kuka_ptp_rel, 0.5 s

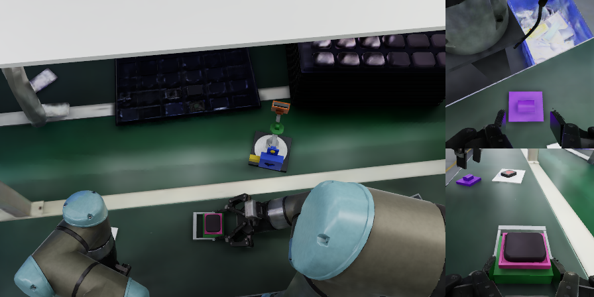R joints 69 -76 155 -148 -39 64, 320 -17 17, 8 81 -59, 100 -9 1, 67. L joints 58 -113 148 -108 -93 -5, 207 278 61, -28 13 -95, 42 91 0, 58. Camera 72 2 1024, 43 -5 -90, -11 -99 0

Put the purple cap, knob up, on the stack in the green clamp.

R: GRIP(58.1)
L: PTP_REL {A1 -0.23, A2 -0.03, A3 2.31, A4 -2.24, A5 -0.08, A6 -0.23}
L: GRIP(46.1)
